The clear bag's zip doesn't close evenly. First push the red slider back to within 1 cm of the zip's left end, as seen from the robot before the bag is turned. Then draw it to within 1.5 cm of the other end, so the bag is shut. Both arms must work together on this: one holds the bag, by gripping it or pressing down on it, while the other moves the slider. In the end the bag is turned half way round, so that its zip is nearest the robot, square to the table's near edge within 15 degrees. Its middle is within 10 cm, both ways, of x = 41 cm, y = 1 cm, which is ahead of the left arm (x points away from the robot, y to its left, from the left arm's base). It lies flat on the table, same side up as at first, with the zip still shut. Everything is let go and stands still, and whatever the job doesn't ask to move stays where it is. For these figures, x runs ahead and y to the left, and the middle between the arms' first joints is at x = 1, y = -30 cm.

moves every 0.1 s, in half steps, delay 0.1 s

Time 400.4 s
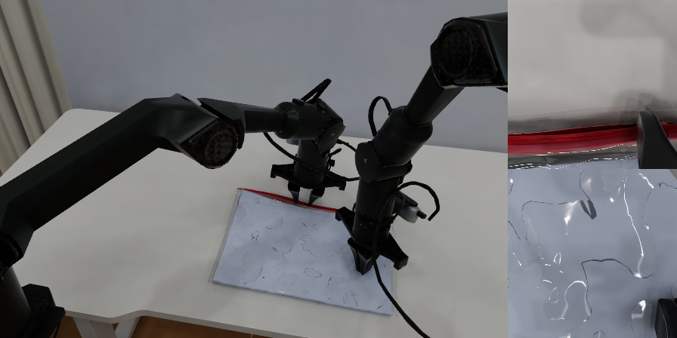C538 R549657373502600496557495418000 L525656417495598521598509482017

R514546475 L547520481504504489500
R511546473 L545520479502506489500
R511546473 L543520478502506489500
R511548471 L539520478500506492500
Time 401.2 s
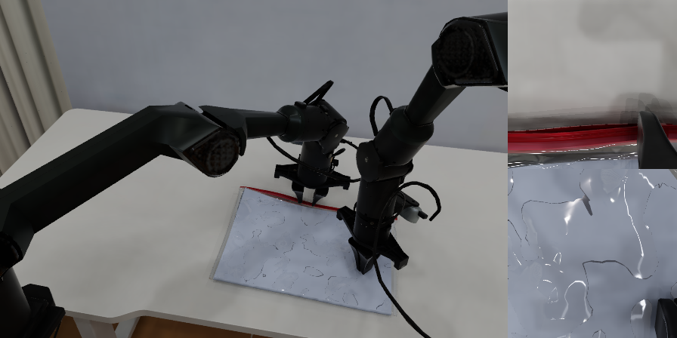C538 R549657373501600496556496417000 L527656417496597523598508483017

R509546472 L534520477500506492500
R511546471 L534520477500506492500
R511548471 L540520476500506490500
R511546471 L548520475500506490500
R511546471 L546520475500506490500
R509548472 L550518472500508490500
R509546472 L553520469502508487500
R511546471496496499500 L551520470500508488500
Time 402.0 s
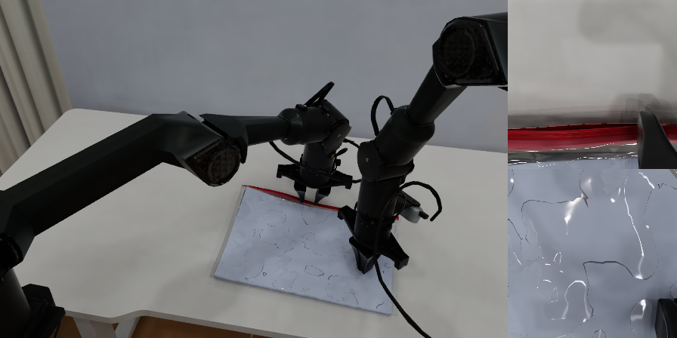C538 R549657374501600496555496416000 L528656418497597524598508483017

R510548469494496499500 L555518467500508488500
R511548471496496499500 L559518466500508490500
R510548469494494499500 L554518465500508490500
R510548468494494499500 L552520466498508490500
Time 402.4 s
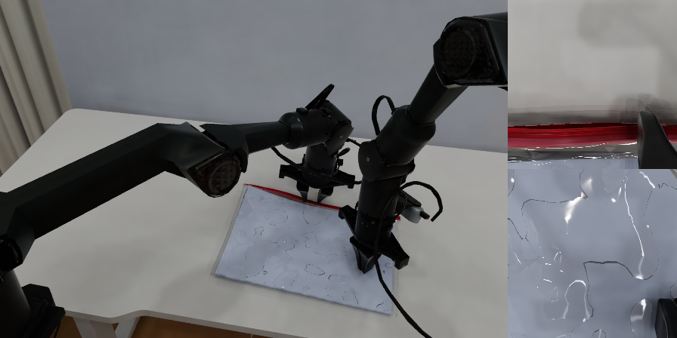C538 R549657374501600496554496416000 L530656418497597525598507484017

R508548468494494499500 L550520464498510490500
R510548466494494499500 L548520464499510492500
R508548468494494499500 L546518465497510493500
R508548468494494499500 L546518465497510493500
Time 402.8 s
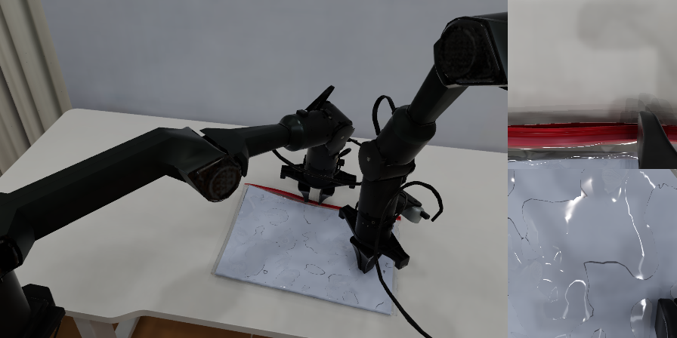C538 R550657374501600496554496416000 L531656418498597526599506484017

R508548468494494499500 L546520465497510493500
R510548466493494497500 L546518465497510493500
R510548466493494497500 L546518465497508493500
R510548466494494499500 L526506479498510490500
R510548466494494499500 L515498491499510492500
R510548466494494499500 L513496491498510490500
R508548468494494499500 L512480490500510478492
R508548468494494499500 L508470486500508467492
R508548468494494499500 L510468469500508459487
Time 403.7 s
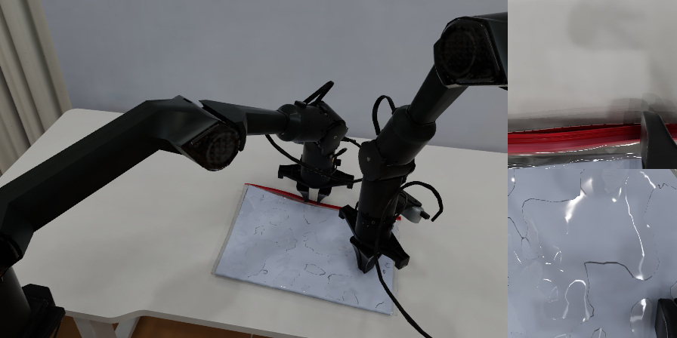C538 R550657374501600496554496416000 L530656418504597525598501479011

R508548468494494499500 L518468454502508457491
R510548466494494499500 L523480469505506464500
R510548466493494497500 L518496486506504477500
R510548468493494497500 L508510500506504487500
